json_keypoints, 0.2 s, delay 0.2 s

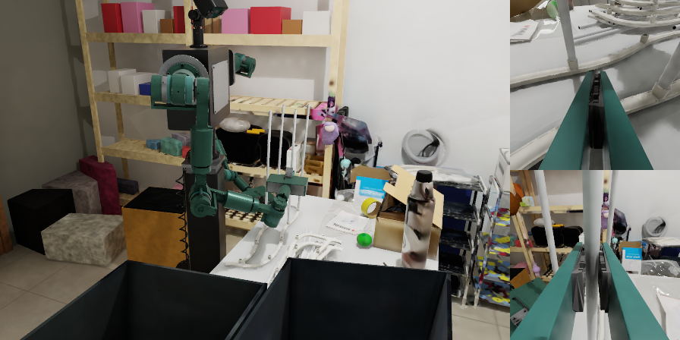R 342 28 243, 6 100 0, 100 -6 -3, 10. L 264 52 35, 72 -60 -35, -64 -77 0, 0. Base. Head -15 58. Camera 437 -1515 821, -15 93 -34, 99 16 0
{"right": {"points": [334.8, -91.3, 243.3, 327.5, 29.4, 243.5, 357.4, 27.5, 242.7]}, "left": {"points": [177.9, 124.0, 77.5, 257.4, 44.2, 34.9, 270.3, 59.5, 34.9]}, "base": [0.0, 0.0, 0.000], "head": [-0.261, 1.012]}

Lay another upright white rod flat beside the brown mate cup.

{"right": {"points": [338.6, -90.9, 303.3, 336.3, 29.4, 306.0, 356.2, 28.2, 305.2]}, "left": {"points": [177.2, 124.6, 77.7, 254.8, 45.7, 30.4, 267.7, 61.0, 30.3]}, "head": [-0.259, 1.011]}
